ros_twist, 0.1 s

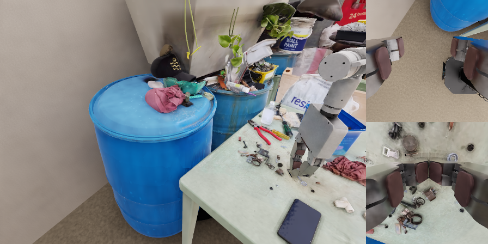R 528 -457 9, 1 0 -100, -98 19 -1, 12. L 267 511 272, 30 -2 -96, 0 -100 2, 102. Base. Camera 56 -1 578, 83 0 -56, 0 -100 0

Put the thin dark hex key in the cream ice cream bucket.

right_twist: {linear: {x: 0.000, y: 0.024, z: 0.001}, angular: {x: 0.00, y: 0.01, z: -0.13}}
right_gripper: {position: 0.012}
left_twist: {linear: {x: 0.000, y: 0.000, z: 0.000}, angular: {x: 0.00, y: 0.00, z: 0.00}}
left_gripper: {position: 0.102}
cmd_vel: {linear: {x: 0.000, y: 0.000}, angular: {z: 0.00}}
